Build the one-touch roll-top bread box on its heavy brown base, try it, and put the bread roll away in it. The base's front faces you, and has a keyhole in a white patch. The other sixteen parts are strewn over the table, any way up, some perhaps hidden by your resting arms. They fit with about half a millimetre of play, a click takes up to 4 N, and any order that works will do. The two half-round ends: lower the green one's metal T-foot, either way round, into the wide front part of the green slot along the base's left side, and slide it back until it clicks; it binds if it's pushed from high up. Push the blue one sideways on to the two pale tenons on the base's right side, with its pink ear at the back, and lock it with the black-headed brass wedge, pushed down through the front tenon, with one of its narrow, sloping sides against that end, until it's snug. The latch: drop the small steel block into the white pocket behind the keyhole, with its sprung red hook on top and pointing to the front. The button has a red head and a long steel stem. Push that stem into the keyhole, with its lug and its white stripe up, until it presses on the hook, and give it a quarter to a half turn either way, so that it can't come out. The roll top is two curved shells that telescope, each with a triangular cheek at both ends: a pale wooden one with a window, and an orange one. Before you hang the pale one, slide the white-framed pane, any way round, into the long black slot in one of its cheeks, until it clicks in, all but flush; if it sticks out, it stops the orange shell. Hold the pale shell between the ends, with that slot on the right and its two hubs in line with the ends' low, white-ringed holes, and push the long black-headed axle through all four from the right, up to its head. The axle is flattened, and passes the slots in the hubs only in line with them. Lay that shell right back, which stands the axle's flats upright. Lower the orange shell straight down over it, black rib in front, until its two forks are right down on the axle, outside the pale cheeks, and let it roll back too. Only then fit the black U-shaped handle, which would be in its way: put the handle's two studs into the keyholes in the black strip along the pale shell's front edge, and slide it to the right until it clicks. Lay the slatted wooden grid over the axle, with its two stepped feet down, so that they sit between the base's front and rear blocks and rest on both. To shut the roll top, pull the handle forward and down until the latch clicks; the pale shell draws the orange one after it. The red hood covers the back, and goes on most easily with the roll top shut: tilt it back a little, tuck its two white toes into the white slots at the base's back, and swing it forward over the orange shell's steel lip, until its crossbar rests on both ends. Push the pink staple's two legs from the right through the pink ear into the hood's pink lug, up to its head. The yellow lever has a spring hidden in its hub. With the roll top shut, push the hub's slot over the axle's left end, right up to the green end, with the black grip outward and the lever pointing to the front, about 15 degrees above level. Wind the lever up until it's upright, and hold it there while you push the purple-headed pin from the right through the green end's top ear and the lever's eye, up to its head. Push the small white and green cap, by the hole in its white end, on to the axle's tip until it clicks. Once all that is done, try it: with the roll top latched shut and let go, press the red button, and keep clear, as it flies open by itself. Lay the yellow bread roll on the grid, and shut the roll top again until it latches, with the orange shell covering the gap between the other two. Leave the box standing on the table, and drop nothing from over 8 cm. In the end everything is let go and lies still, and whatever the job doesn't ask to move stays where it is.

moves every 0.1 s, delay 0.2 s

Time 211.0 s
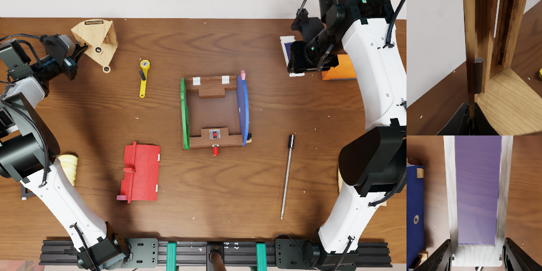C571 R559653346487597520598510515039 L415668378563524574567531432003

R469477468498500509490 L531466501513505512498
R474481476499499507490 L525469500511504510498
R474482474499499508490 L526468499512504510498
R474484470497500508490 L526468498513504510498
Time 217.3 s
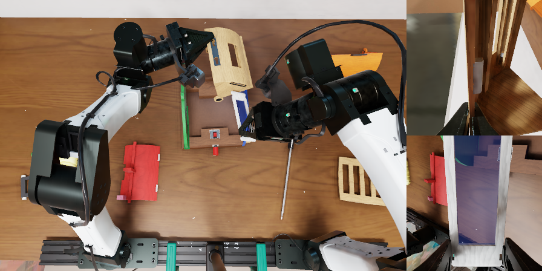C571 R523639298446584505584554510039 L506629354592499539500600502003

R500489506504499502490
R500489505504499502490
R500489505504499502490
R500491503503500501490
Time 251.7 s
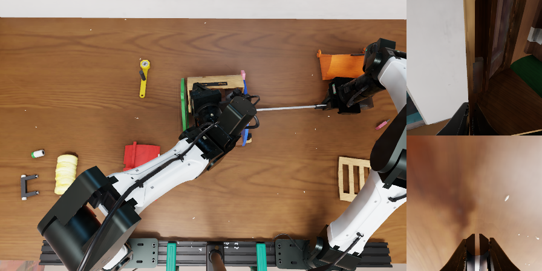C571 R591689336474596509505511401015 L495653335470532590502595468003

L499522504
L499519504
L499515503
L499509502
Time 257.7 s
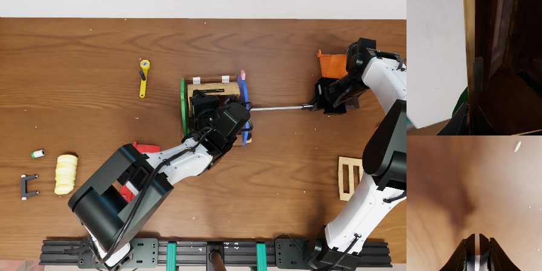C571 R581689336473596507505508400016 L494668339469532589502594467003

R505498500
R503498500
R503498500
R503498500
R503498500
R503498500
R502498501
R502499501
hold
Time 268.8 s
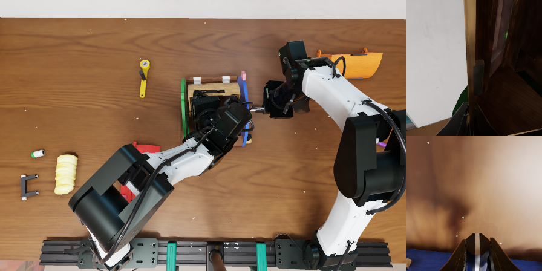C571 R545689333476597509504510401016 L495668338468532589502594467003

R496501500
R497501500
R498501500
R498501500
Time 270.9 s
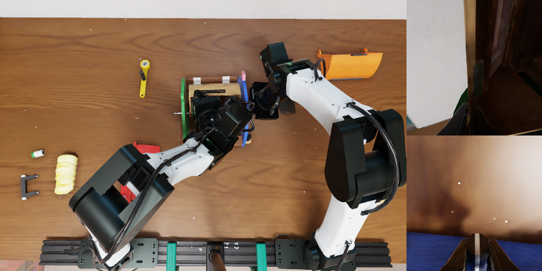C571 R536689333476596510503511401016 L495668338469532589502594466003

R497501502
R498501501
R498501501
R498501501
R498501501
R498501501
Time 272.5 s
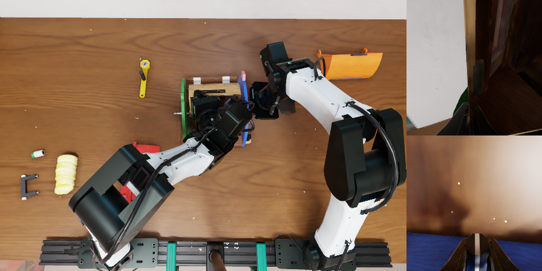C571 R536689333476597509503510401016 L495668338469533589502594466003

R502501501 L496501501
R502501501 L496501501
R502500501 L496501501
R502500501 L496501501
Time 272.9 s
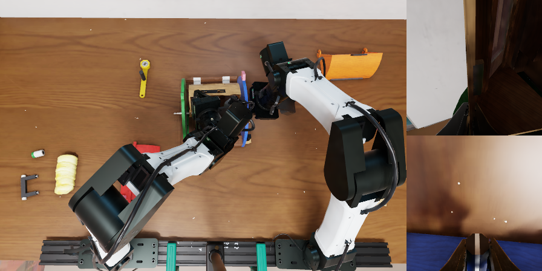C571 R536689333476597509503510401016 L495668338469533589502594466003

L496501500
L497500500
L497500500
L497500500
L497500500
L497500500
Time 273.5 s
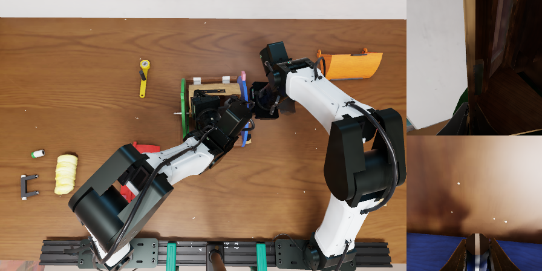C571 R536689333476597509503510401016 L495668339469534589502594465003

L497500500
L497500500
L497500500
L497500499
R500500500500500500526 L496500499
R500500500500500500526 L495500499
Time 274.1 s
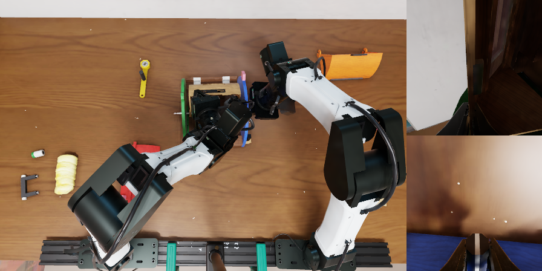C571 R536689333476597509503510401016 L495668339469534589502594465003

R502500500501501499517 L495500499
R506499502502501497500 L496500499
R507499502502501496500 L496500499
R506499501501501496500 L496500498
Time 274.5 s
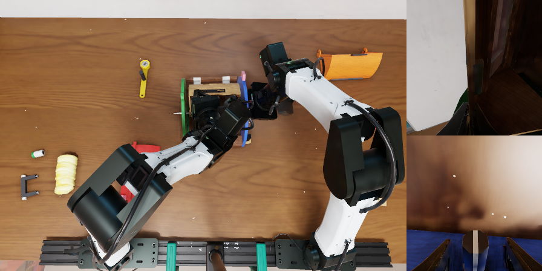C571 R535689332472596507504509400040 L495668339470534589502593464003

R506499500501501497500 L496500499
R505499500501501497500 L496500499
R503499500
R502498500 L502500499
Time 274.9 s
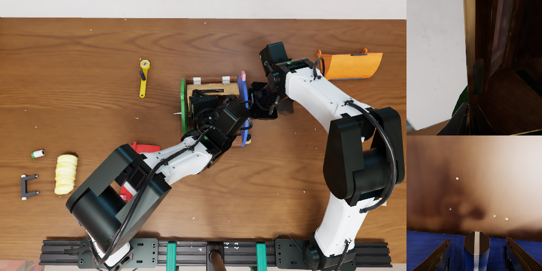C571 R535689333473596508504509400040 L494668339469534589502593464003

R502498499 L502500499
R501498499 L502500499
R500498499 L502500499
R500498499 L502500499
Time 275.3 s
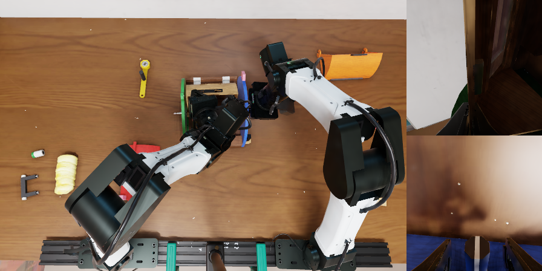C571 R536689333475596508504510401040 L493668339468534588502593464003

R500498499 L502500499
R500498499 L502500499
R499498499 L502500499
L502501500
L502501500
L502501500
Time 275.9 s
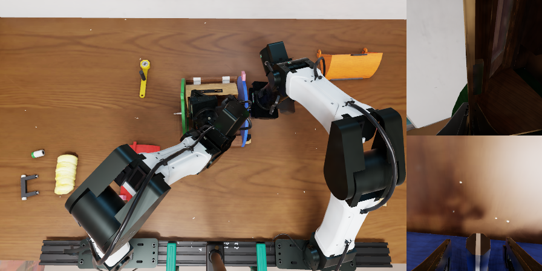C571 R536689333475596509504510401040 L493668339468534588501594465003

L502501500
L502501501
L502501501
L502501502499500500498
L502501502498500500498
L502501503
L503501503
L504501503497501500498
L505501504497501499498
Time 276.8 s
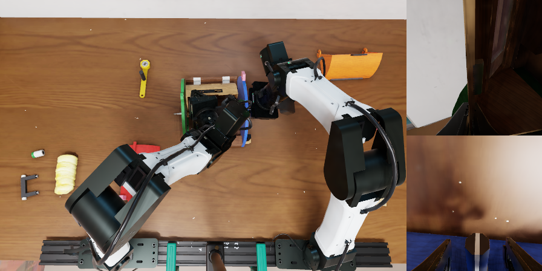C571 R536689333475596509503510401040 L493668339468534588501593464003

L505501504497501499498
L505501504497502499498
L505501505497502499498
L506501505497503499498
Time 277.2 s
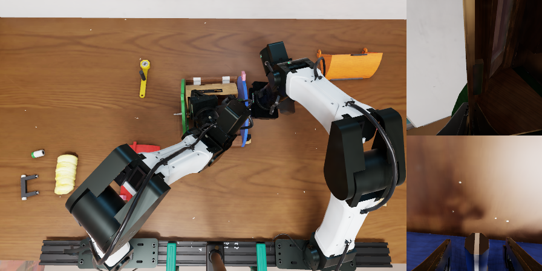C571 R536689333475596509503510401040 L493668339467535587502593463003

L506501505498503499498
L506501504498503499498
L505501504498502499498
L504501503
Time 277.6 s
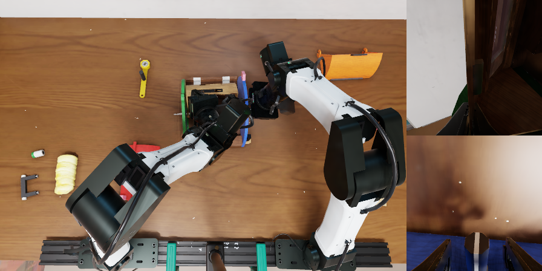C571 R536689333475596509503510401040 L493668339467537587501592462003

L502500502
hold
hold
hold
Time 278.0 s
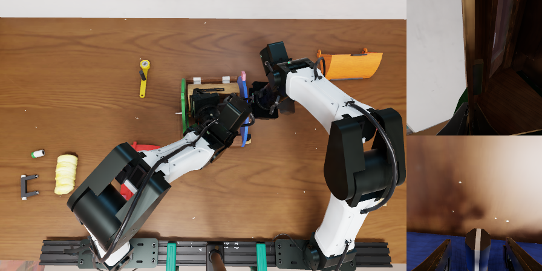C571 R536689333475596509503510401040 L495668340468538587501592460003

hold
L500500499500500500523
L500500499500500500523
L500500500500500500515
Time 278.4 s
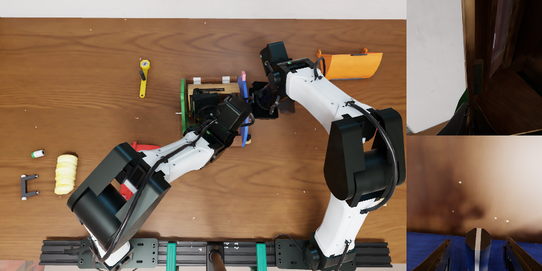C571 R536689333475596509503510401040 L495668340469538587501592460007

hold
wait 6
L502497492
L503494484
L504487476
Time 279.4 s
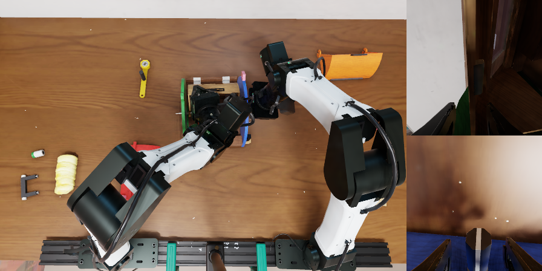C571 R536689333475596509503510401040 L494669340468538587501592460025

L504478471503501497500
L503462474505500496500
L499454478505499497500
L498463485505498497500
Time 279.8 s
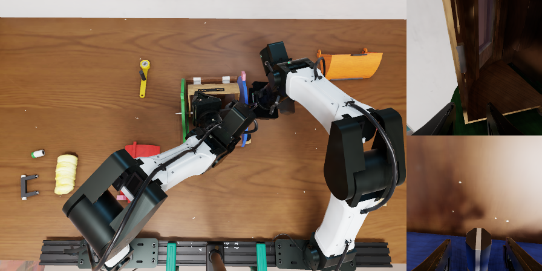C571 R536689333475596509503510401040 L495667334469541586498590456025

R502495499 L496459496503498493500
R503490499 L491455502499498491500
R503487500 L492454504499499488500
R508477505503500500500 L482451514497499482500
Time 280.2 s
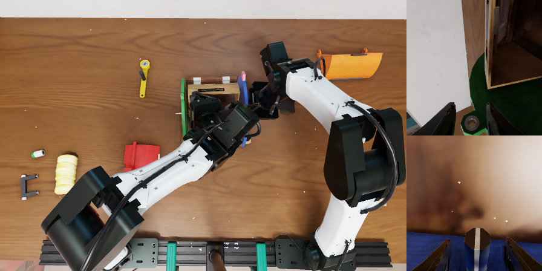C571 R536689332475597508504509400040 L494658330468543584496589454025

R514469509505501499500 L471453519492501480500
R524470523511501496500 L467458517490502480500
R531474535516502493500 L473461511492504480500
R538482537516502490500 L480467506492507481500
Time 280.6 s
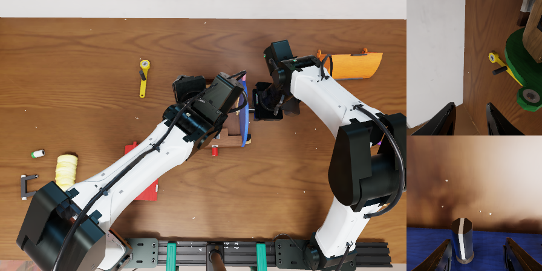C571 R538685330476597505503506400040 L486647334469552580507585448025

R529488529512501491500 L491478502495507486500
R531488529512501490500 L490477499496507487500
R534486532514501488500 L485475494495508486500
R541485537516503487500 L475468494496506484500
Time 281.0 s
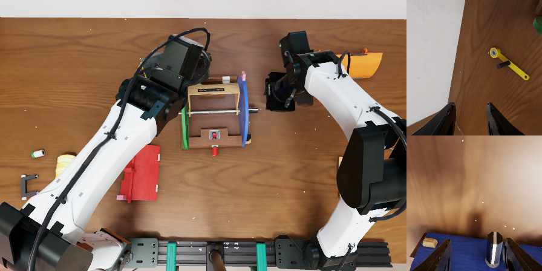C571 R547680337482597518501518402040 L474637339479565573523576439025

R533486529512502489500 L485469496500506487500
R534485526511503488500 L490470491500507486500
R537484529513503487500 L487474486497508485500
R545482533515504486500 L479471484497507484500
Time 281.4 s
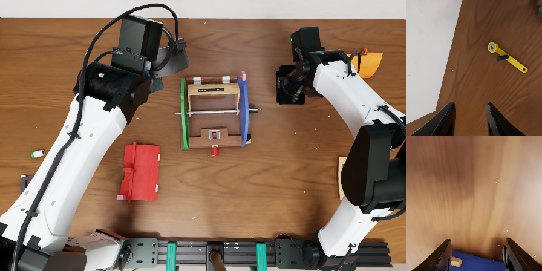C571 R556679344491596528500528404040 L465631339487571569531569434025

R536485525511503488500 L490472489501507487500
R537485521509504488500 L495472485502509486500
R539484523510504487500 L493475480501509485500
R547482527512505485500 L485472476501508483500
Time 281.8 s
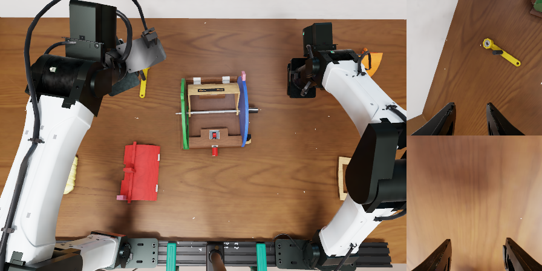C571 R565678350501593537500537407040 L457626336496576565538561431025

R539485521509504487500 L495474482503507487500
R539486518508505487500 L500475481504508486500
R541485520509505486500 L500478477502508485500
R549484521510507484500 L493477472502507483500
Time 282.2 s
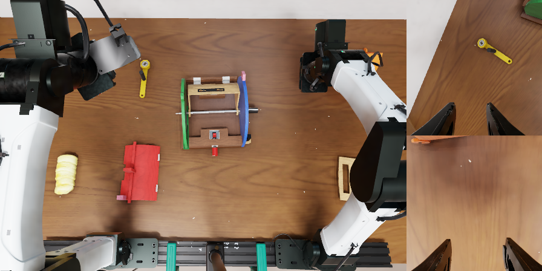C571 R576675356512588546500546411040 L450621330509577563545553428025

R540488514506506487500 L500477480504507487500
R541490512505506487500 L505478480505508486500
R543490514506507486500 L506482477504508485500
R551489515507508484500 L501483473504506483500
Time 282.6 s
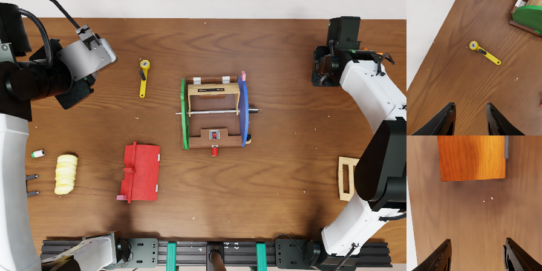C571 R586671360523582552500553415040 L445618325519577561552545427025

R541495509503507487500 L506483480505506487500
R541499508502507487500 L508487478505506485500
R544501511502508487500 L507492474503506481500
R540504509501507488500 L506495476502505483500
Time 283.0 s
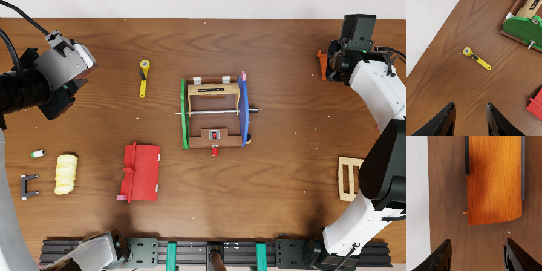C571 R597667363534575557501560420040 L442615319530573561557538427025

R535512510499506491500 L510503477501505480500
R527514514499504493500 L511510476500504477500
R520512513499502495500 L511520474497502475500
R515509509499502496500 L513524476497502475500
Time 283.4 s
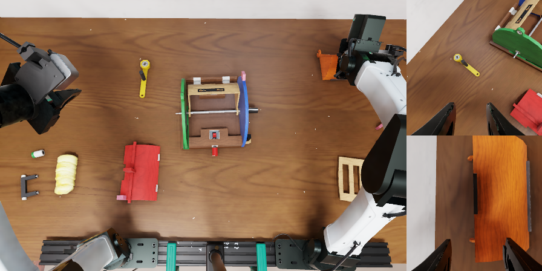C571 R607666365544569557502563422040 L440613312541568561562528427025

R512504507499502496500 L517528479496501476500
R510502507500501496500 L517529481496501479500
R510503507500501496500 L517524484496501483500
R510505506499502497500 L515519486497501487500
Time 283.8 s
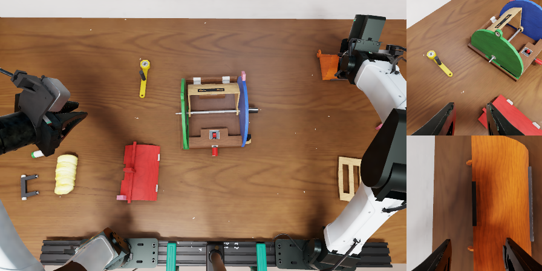C571 R609668367545569556502562422040 L440623305555561557569505428025

R509505504499502497500 L515516488498501489500
R506503501 L514514489498501491500
R503501500 L513511490499501492500
L511508491500501493500
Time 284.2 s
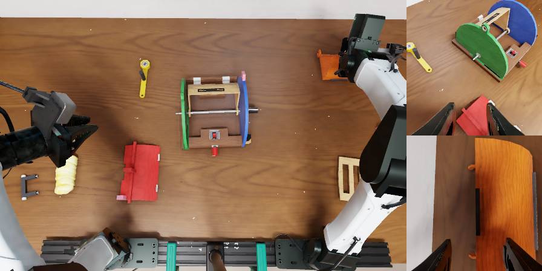C571 R611669368547568556503562422040 L443633300563558552570489429025

L510507492500501494500
L510506493500501494500
L510506493500501495500
L509507493500501495500
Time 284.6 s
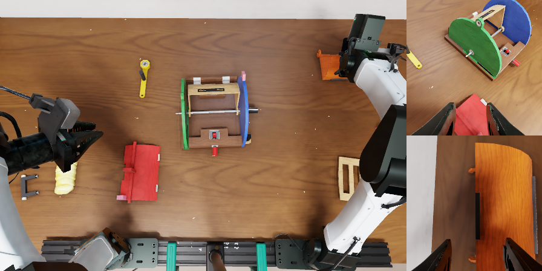C571 R612669368549567556503562422040 L444636299565557550569483430025

L509506493500501495500
L508503494501501495500
L507501496502500496500
L507500497502500496500
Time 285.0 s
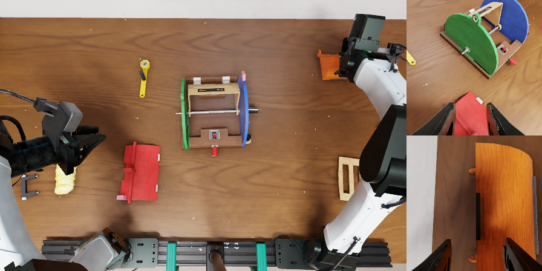C571 R612669368549567556503562422040 L445639298566557549569480430025

L508500496502500496500
L508499496502500496500
L506498498502500497500
L503498500
